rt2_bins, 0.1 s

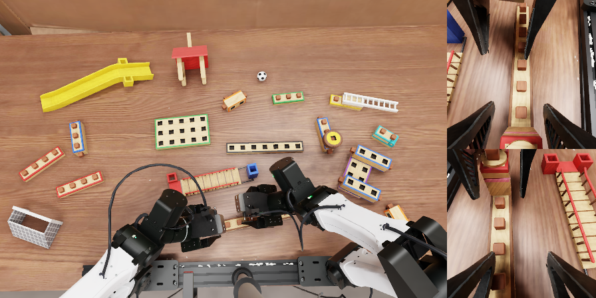R 151 -22 36, -4 72 -69, 99 11 5, 53. L 114 59 48, 13 -71 -69, -99 -17 -1, 53. Camera 27 32 872, 34 0 -94, -2 -100 -1

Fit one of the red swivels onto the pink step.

0 128 127 129 128 128 128 105 128 128 128 128 128 128 103
